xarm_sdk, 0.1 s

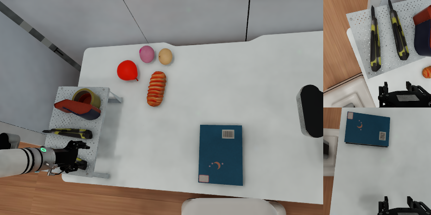R 341 -214 202, 13 7 -99, 99 6 13, 48. L 215 435 227, 18 -10 -98, 92 -32 20, 49. Camera 150 -2 919, 29 26 -92, 6 -96 -26
right.set_servo_cartesian([341.3, -213.5, 201.7, 172.3, -3.6, 93.9])
right.set_gripper_position(646)
left.set_servo_cartesian([215.1, 435.4, 227.2, 168.3, 2.0, 70.3])
left.set_gripper_position(656)

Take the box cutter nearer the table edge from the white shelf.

right.set_servo_cartesian([341.3, -213.7, 201.7, 172.3, -3.6, 94.0])
right.set_gripper_position(644)
left.set_servo_cartesian([214.4, 450.1, 228.6, 169.8, 1.0, 72.8])
left.set_gripper_position(650)
